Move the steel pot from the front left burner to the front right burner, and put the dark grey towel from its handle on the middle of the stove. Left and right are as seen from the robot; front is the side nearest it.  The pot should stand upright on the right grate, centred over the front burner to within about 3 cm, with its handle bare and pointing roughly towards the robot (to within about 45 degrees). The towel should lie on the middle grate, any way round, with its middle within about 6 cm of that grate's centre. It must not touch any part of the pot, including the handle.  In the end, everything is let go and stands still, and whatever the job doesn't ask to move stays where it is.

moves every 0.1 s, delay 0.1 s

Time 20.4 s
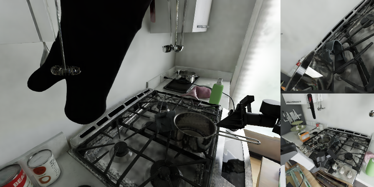C526 R591604368407505536527576559068

R507468479488510512500
R508470477487512512500
R508475477489510510500
R508474473488510511500
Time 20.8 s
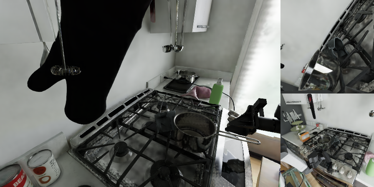C526 R594600359410506544527585544068

R509474474486512511500
R509479477487511509500
R509481474485511509500
R511485474483513509500
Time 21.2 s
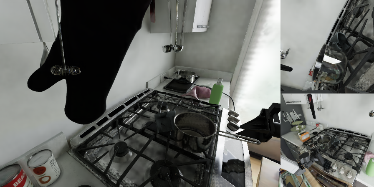C526 R597596348413504549523592533068

R511491476484512507500
R511491476483512507500
R511493480483513507500
R513496480483513506500
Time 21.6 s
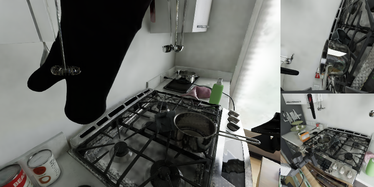C526 R599592337417506555519596519068

R511499488486511504500
R510501494487511503500
R509502495488510502500
R509502491489508502500
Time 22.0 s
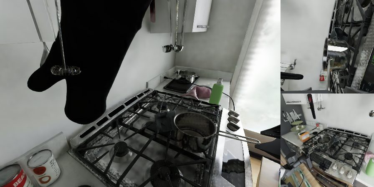C526 R601591331420508560516598507068

R509499492491507503500
R509500495492507502500
R508501496493506502500
R507501495493506502500
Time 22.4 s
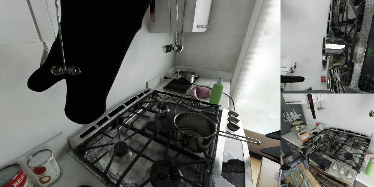C526 R602591327423511562514599500068

R507500494494506502500
R506498495494505502500
R506498499496505502500
R505498502497504502500
